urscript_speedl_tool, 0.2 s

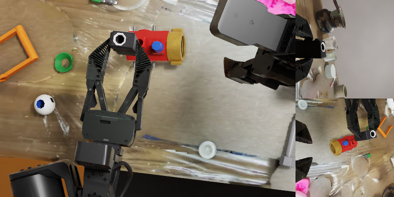R -58 748 138, -52 83 20, 36 1 93, 30. L -236 762 159, 12 11 99, 97 19 -14, 39. Camera 901, -25 96 9, 97 25 0

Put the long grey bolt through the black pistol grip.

speedl(in_tool([0.000, 0.000, 0.000, 0.00, 0.00, 0.00]), a=5) # right
rq_move(171) # right
speedl(in_tool([-0.022, 0.015, 0.025, 0.16, -0.01, -0.16]), a=5) # left
rq_move(255) # left
